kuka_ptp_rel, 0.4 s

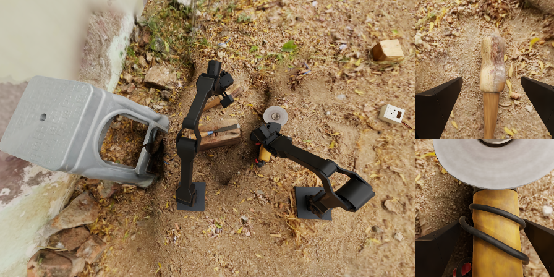R joints 40 105 56 -23 24 52, 322 -110 49, 48 -13 -87, -27 -96 0, 86. L joints -14 137 124 -51 11 44, 546 122 125, 37 -29 -88, -83 -53 -18, 86. Camera 98 76 909, 23 15 -96, 4 -99 -15

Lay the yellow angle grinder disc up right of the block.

R: PTP_REL {A1 0.56, A2 -3.13, A3 1.19, A4 -4.22, A5 0.10, A6 0.55}
L: GRIP(85.7)
